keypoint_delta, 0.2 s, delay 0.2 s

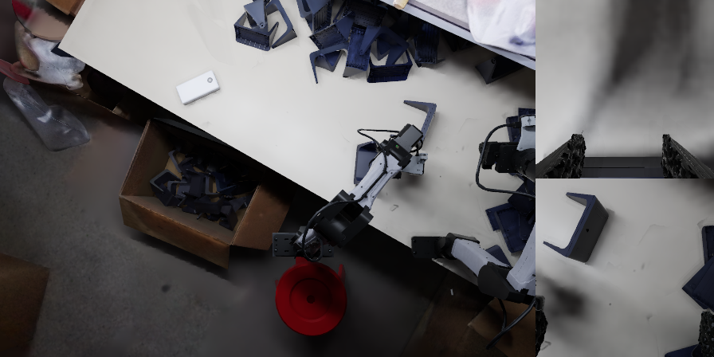R 482 889 143, -2 88 47, 100 2 1, 94. L 274 1143 126, 24 97 -6, -11 -3 -99, 49. Camera 1939, -11 99 8, 99 11 0

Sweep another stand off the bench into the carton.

R500500500 L496541501502502511500499502
